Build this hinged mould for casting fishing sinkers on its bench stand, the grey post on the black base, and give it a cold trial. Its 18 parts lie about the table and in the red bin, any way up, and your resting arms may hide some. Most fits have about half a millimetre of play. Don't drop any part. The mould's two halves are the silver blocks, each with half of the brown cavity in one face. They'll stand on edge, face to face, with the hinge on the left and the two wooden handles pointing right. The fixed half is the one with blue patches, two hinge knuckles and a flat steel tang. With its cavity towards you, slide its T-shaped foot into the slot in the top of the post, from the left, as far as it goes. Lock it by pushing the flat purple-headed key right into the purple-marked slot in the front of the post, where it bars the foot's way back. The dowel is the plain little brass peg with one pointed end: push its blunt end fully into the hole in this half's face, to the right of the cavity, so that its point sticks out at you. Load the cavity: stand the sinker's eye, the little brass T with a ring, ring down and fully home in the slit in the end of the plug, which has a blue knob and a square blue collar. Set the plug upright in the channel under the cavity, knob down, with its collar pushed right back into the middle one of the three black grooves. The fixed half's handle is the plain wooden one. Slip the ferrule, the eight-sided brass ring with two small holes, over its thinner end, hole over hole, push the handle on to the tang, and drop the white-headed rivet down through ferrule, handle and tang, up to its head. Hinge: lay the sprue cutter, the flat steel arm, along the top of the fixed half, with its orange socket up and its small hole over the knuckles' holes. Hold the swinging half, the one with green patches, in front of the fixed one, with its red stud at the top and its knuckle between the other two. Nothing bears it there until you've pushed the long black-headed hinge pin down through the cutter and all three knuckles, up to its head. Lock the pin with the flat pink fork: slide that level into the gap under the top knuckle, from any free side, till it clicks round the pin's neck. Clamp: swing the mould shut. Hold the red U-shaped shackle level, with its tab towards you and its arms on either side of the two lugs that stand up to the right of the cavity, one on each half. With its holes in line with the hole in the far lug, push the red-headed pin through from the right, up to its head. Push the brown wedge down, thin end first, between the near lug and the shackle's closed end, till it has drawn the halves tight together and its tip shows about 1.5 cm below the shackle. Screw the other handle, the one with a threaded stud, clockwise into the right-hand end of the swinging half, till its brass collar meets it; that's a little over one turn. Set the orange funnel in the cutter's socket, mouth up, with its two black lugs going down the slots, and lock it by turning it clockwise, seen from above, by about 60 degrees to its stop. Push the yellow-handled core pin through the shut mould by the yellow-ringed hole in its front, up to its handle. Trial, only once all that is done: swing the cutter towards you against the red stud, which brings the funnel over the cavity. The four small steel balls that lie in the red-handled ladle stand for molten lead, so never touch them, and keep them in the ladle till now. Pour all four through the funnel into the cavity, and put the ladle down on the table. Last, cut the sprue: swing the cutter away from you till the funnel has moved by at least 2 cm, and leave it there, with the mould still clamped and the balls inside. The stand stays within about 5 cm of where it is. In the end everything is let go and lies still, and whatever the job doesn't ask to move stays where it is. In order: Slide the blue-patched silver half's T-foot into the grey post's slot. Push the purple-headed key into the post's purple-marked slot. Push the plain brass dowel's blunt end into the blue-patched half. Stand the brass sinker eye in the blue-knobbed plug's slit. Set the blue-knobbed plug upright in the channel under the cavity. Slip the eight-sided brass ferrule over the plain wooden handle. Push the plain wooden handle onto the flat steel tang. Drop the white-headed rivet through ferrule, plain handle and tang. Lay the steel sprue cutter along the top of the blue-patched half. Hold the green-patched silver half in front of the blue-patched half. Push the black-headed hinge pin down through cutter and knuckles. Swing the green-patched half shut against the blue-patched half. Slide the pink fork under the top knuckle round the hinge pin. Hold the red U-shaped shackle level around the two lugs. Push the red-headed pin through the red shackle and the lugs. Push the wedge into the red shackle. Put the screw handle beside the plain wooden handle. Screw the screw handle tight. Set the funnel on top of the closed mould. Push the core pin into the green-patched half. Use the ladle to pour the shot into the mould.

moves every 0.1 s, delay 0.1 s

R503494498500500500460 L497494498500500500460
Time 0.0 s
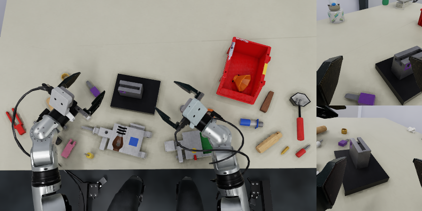C575 R499680307422507562561484578082e542682233 L451677316559513580580504441082e430678234

R507488497500500500460 L494488495500500500460
R519483495499502500472 L484480490498500500472
R529481495497504501491 L476475487497501501491
R527484496497504501500 L478478489497501501500
R530487498497504501500 L475481491496501500500
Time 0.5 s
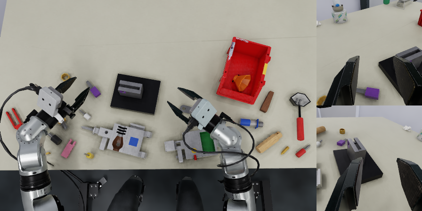C575 R504676306423509564562484577042e545681232 L446672313558515580580504441041e426675233

R536491499496505501500 L470483492495501500500
R541492500496506501500 L464483493495500500500
R542490499496507501500 L465480494496499499500
R543488499496507501500 L464479494497498498500
R543488498496507501500 L465478494
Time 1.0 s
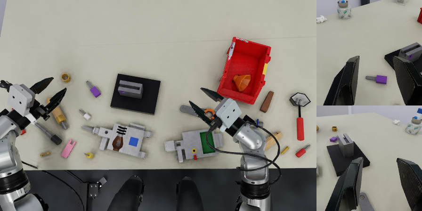C575 R520672305429513569568489573041e552677229 L432664310559522578579502439041e419666233

R543487498497507501500 L466480494499498498500
R543486499497507501500 L467480494500498498500
R542485499497506501500 L468482494501497498500
R543485499497506501500 L468484492501497499500
R543483500498506501500 L468484490501497499500
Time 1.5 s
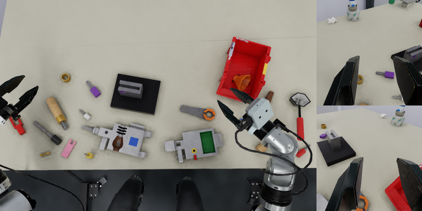C575 R536668303434516574573492567041e557672227 L420657309558521578580498441041e416658235

R542483501498507501500 L469484489501496499500
R542483501498507501500 L480492492500497499500
R543483500498507501500 L490497496
R543483499498506501500 L497498498
R543483497498507501500 L498498499
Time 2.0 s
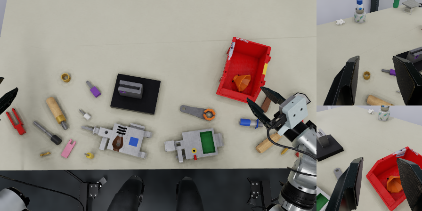C575 R554662303441520578579496561041e562664228 L410652306556519580582497443041e415652236

R543484496498508501500 L498498499
R540484495499508501500 L498498499
R529487496500505501500 L498498499
R524488495500504501500 Le498494497
R521489494500504501500 Le498494496
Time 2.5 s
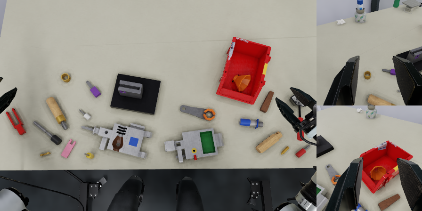C575 R569658301447522582584499554041e565657228 L409652306556520581583498444041e415652236

R520488494500504500500
R517489495501504500500
R515489495501503500500
R512491495501503500500
R512490496
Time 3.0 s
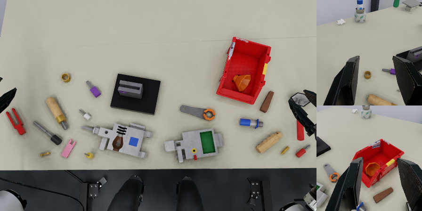C575 R575655299450522584586501551041e566653228 L409652306556520581582498443041e415651235

R511491496
R512492496501503500500
R510494496e503490495
R507494497e503491495
R504494499
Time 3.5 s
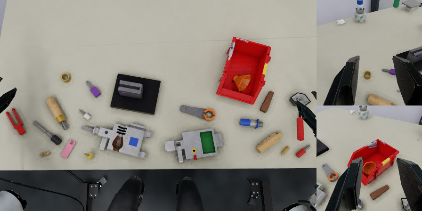C575 R578654297452522585587501549041e567651228 L409652306556520581582498443041e415651235

R502497500
R503496499
R502495499
R502494499
R502496499
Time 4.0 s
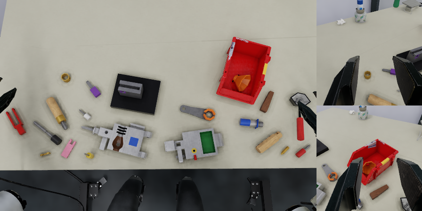C575 R579653297452522585587501549041e567650228 L409652306556520581582498443041e415651235

R501497499
R501498499
hold
hold
hold
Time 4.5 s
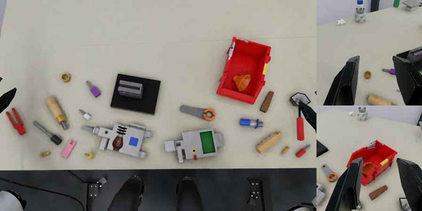C575 R579652297452521585587501549041e567650227 L409652306556520581582498443041e415651235

hold
R485502501501497500500 L513508504495505504537
R470505502502494500500 L526515507491509509537
R470503502503493500500 L525515506491509508524
R468501499503493500500 L525517505491509509506
R466503496503493501500 L527518505490510510500
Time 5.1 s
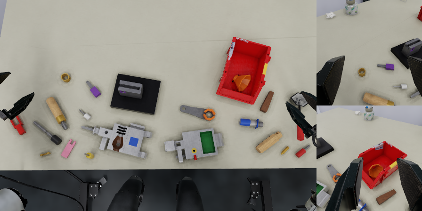C575 R571654297448521583585499553041e567654225 L416655307560530574577500437077e415650237

R468504495502493501500 L525517504491509509500
R467503495503494502500 L524518502491509509500
R465505494502494502500 L524518501492509509500
R462508492501493502500 L526517501492509509500
R461506492502493502500 L525517500492509509500
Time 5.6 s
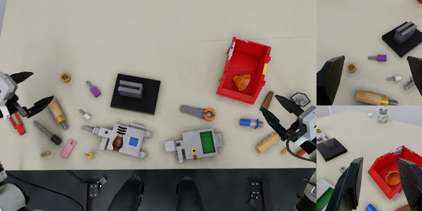C575 R557657295440518578579500561041e565661222 L426662308564547561568502427078e416650239

R461506492502493502500 L523517499493509510500
R459507492502493503500 L523517499493510510500
R473505495501495501500 L516511500495507507500e501495504
R471506493501495502500 L515511499495506507500e501494504
R468505492501494502500 L517512497495507508500
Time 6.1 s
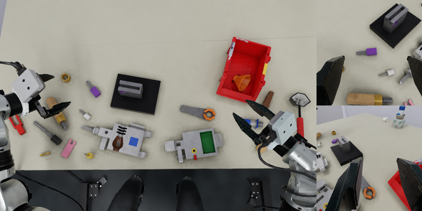C575 R542659293433515572573499568041e563666220 L435668307563560548558504419078e417649241

R459506490502492504500 L522514496495509509500
R472505493501495502500 L523517495494511512500
R486504497 L525520493493512515500
R497502499 L526521491493514517500
R499502500 L524522488493514518500
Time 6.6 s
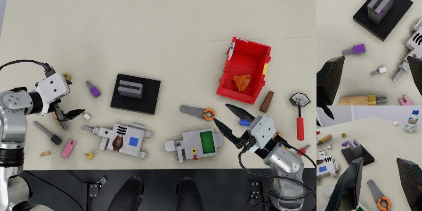C575 R531660291427512568568499573041e561670219 L444676303558575532544505410078e418648244

L521521487493514518500
L520520487494514518500
L518519487495514518500
L516519486496515518500e505493510
L513517485497515518500e505492509
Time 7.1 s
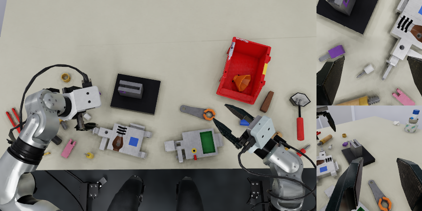C575 R530661291427511568568499573041e561670219 L453685296541590513521505402078e421648248

L511517483497515518500
L510517481497515518500
L509514483499515518500
L506508491501510512500
L504506493501509510500
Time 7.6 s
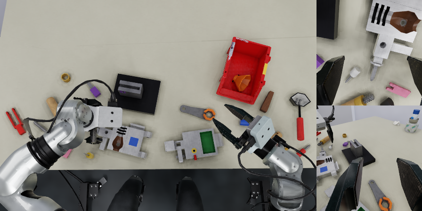C575 R530661291427511567568500573041e561670219 L456692287518598502498502400078e423646251

L503505493502510510500e504491506
L504505492502511510500e505490507
L502504494501507507500
L501504495500505505500
L502501498501505505500
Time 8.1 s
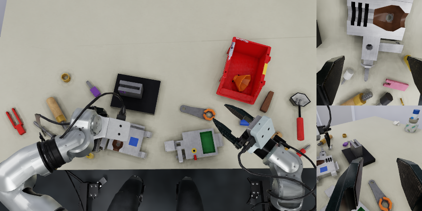C575 R530661291427511568568500573041e561670219 L456695282505600500485501401078e424643253

L502501498502506506500
L502501498502507506500
L502500498503507506500
L503500499503506505500e505492506
L503499502503504503500e504492505
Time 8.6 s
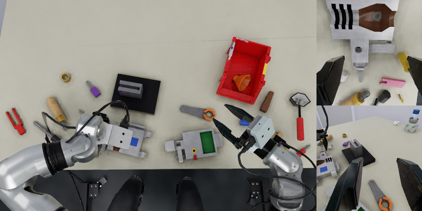C575 R530661291427511568568500573041e561670219 L456697279497600499477499403078e424643253

L503499502
L502500502
L503498505
L503497505
L503497505
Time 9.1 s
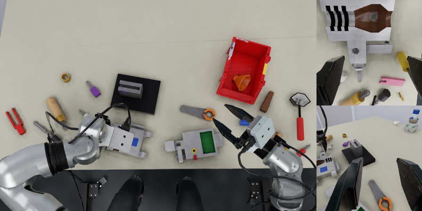C575 R530661291427511568568500573041e561670219 L456697279495600499475498403078e425641254

L502497504
L502498504
L501499503
L501499503
hold
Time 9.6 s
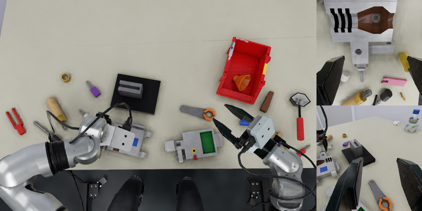C575 R530661291427511568568500573041e561670219 L456697279495600500474499403078e425641254

hold
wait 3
L499508501
L499514501
L498517501
L498516500500500501500
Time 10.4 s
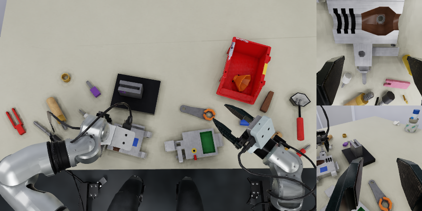C575 R530661291427511568568500573041e561670219 L457699280495600502475501403078e426642255

L498512499
L498511499
L498510498
L498511498
L498511498
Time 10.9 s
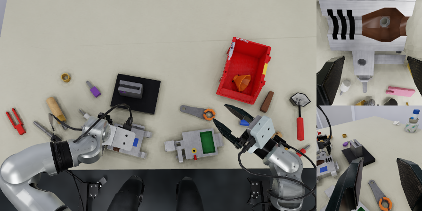C575 R530661291427511568568500573041e561670219 L456703281495600503475501403078e426645255

L499510498
L499506498
L499504498
L499503497
L499503497
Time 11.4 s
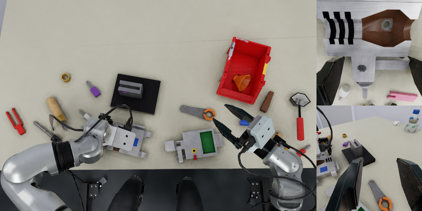C575 R530661291427511568568500573041e561670219 L456705281495600503475502403078e426646255

L499502497
L499502497
L499502497
L499501498
hold
hold
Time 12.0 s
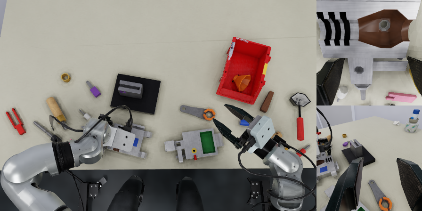C575 R530661291427511568568500573041e561670219 L456706280494600502475501403078e426646255

hold
L500500500500499500469
L500500500500500500469
L500500500500500500481
L501500500500500500487
L500500500500499500487
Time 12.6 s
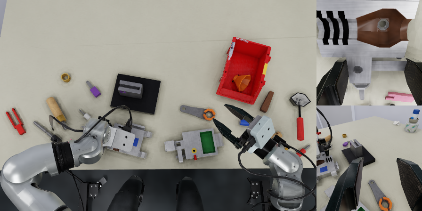C575 R530661291427511568568500573041e561670219 L456706280494600502475500403061e426646255

L500500500500500500487
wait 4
L503486501497498497490
L506472501494496493490
L511469503491494487490
L516476505490493483490
L520481506490493480490
L521481507491493478490
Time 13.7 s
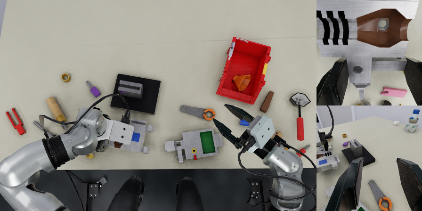C575 R530661291427511568568500573041e561670219 L458699280505600492480493402061e425643254

L523479509493494477490
L524477511494495476490
L523474513496496475490
L522472514497496475490e501496501
L520469516499495474490e500495501
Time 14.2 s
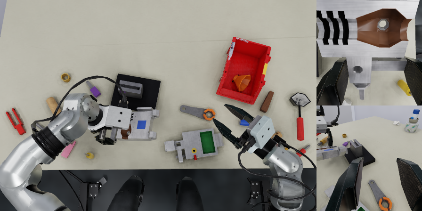C575 R530661291427511568568500573041e561670219 L467692283538590481488484402061e425645255

L520467517500495474490
L519466518502495474490
L520464519504496474490
L520464518506497473490
L520463518507497473490
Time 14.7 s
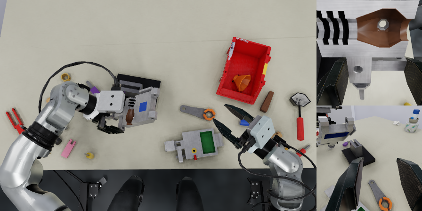C575 R530661291427511568568500573041e561670219 L473683289565575483491485401061e426645255

L519462519508496473490
L519461520508496473490
L519461519509495474490
L518461519509494474490
L517462518509494474490
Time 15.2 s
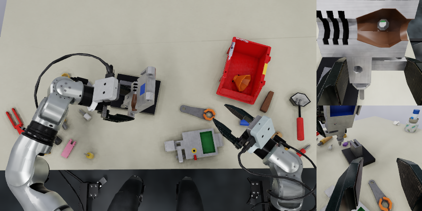C575 R530661291427511568568500573041e561670219 L481671297588547494496494400061e427649256

L517462518509494473490
L515462518508493473490
L513462517507492474490
L512463517506491474490
L511465516505490474490
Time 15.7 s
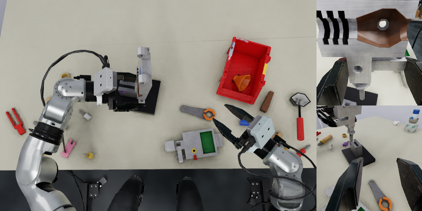C575 R530661291427511568568500573041e561670219 L488662304598516507507498400061e429655256

L510466515504490474490
L508466514503490475490
L506471508504494482490
L502476503505498489490
L500481500505500494490
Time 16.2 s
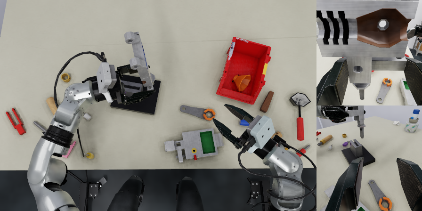C575 R530661291427511568568500573041e561670219 L492657310597491521521492402061e432661256

L501483499505501495490
L500483498504501496490
L500483498504501496490
L500486498504501497490
L501491499503500498490
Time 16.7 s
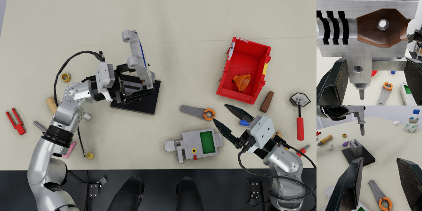C575 R530661291427511568568500573041e561670219 L492654310597487522521493402061e432660256

L500495500
L500498500
L500499501
L499500501
hold
L501497505498496493490
L503494509496492486490
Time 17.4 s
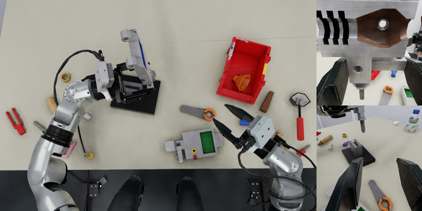C575 R530661291427511568568500573041e561670219 L492652310596484521521495402061e432661256

L504492511494490481490
L505493510493490481490
L503494509492490481490
L501496508491490481490
L501499507490491482490
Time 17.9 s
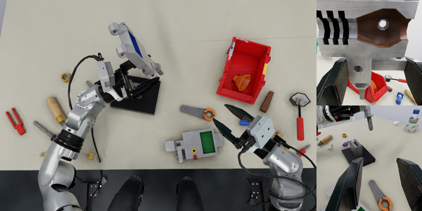C575 R530661291427511568568500573041e561670219 L493650315585464540533477409061e436667254

L502500506489491483490
L501502504488492483490
L500504503487492484490
L499505503487492484490
L498506502487492485490
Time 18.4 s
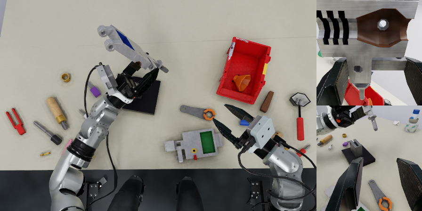C575 R530661291427511568568500573041e561670219 L492651319566455561538450422061e439674250

L498508501487493485490
L497510500487494486490
L497512499486494486490
L497513499486494486490
L497514497486495486490
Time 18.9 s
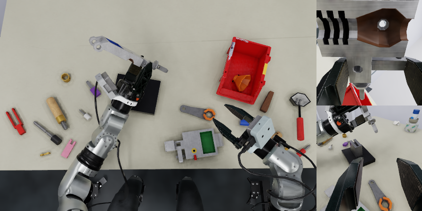C575 R530661291427511568568500573041e561670219 L488656322545460580534425443061e443680246

L497515496486495487490
L498517495485496487490
L499517494485496487490
L500518492485497487490
L500519491485497488490
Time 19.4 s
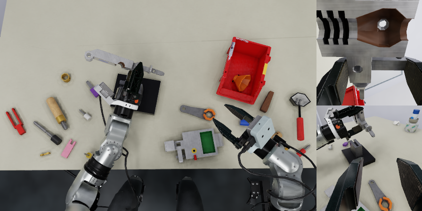C575 R530661291427511568568500573041e561670219 L482664323527476593521407469061e447684241

L502518490487498489490
L505515490489500491490e514509487
L507511491492501493490e513508488
L508505492496502496490
L510502492498503499490
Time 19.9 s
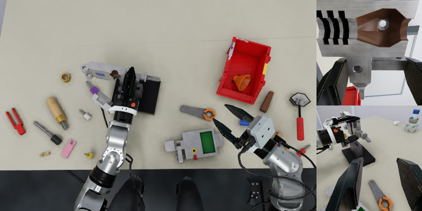C575 R530661291427511568568500573041e561670219 L478673322517493598506401492061e451687236

L511503492498503499490
L512504491497503498490
L512505491497503497490
L511504491497503497490
L511503492498503498490
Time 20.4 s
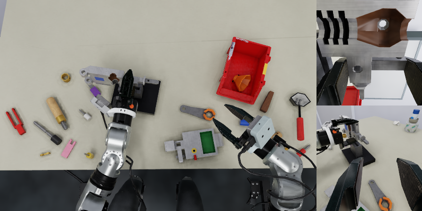C575 R530661291427511568568500573041e561670219 L477676320514500599501400500061e452688235

L512502493500503500490e508503494
L513501494500504501490e508503494
L513502494501504502490
L514502494501505503490
L514502494501504503490
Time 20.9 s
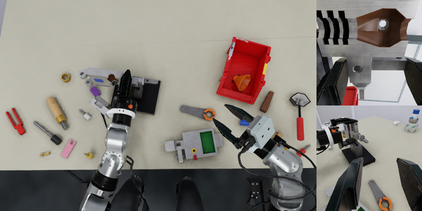C575 R530661291427511568568500573041e561670219 L476676320513501599498400501061e453688234

L513502495500504502490
L509501497500503502490
L506501498
L503501499
hold
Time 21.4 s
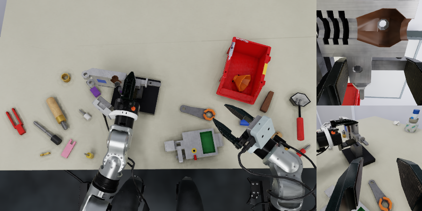C575 R530661291427511568568500573041e561670219 L478676319516501599500400501061e454688233

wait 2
L502500500
L505500500
L506500500500501500490
L506500500
L505500501
L505500501
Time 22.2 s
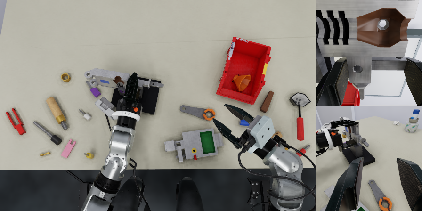C575 R530661291427511568568500573041e561670219 L480676318517500599500400500061e455688233

L503501501
L503501500
L503500500
L503500500
L502500501
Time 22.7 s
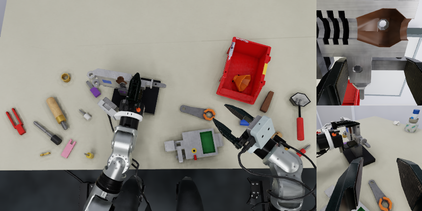C575 R530661291427511568568500573041e561670219 L482676318517500599500400500061e456688233

L502500501
L502501501
L503500500
L502500501
hold
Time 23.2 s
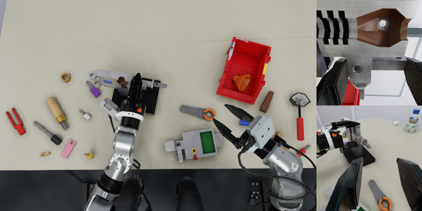C575 R530661291427511568568500573041e561670219 L483676318517500599500400500061e456688233

hold
hold
hold
hold
hold
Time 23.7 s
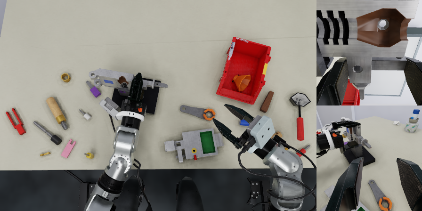C575 R530661291427511568568500573041e561670219 L483676318517500599500400500061e456688233

L498499499500501499490
L496499498
L498498497
L501498497
L501499498
L501499499
L501499499
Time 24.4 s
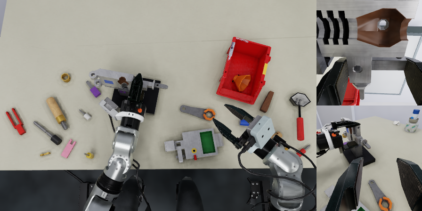C575 R530661291427511568568500573041e561670219 L483676318518501598500400501061e456688233

L502499499
L502499499
L502499499
L502499499
L502499499
L502499499
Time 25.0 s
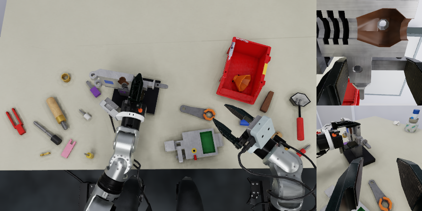C575 R530661291427511568568500573041e561670219 L483676318517501598500400501061e456689233

L502499499
L502499499
L502499499
hold
hold
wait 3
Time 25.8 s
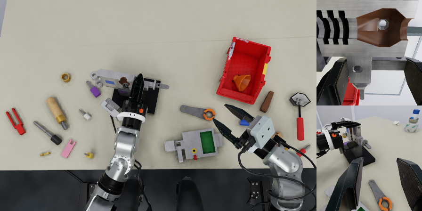C575 R530661291427511568568500573041e561670219 L484676317518501598500400501061e457689233

hold
L502500500
L505500499
L507501499500499501490
L504501500
L503501501
L505500500
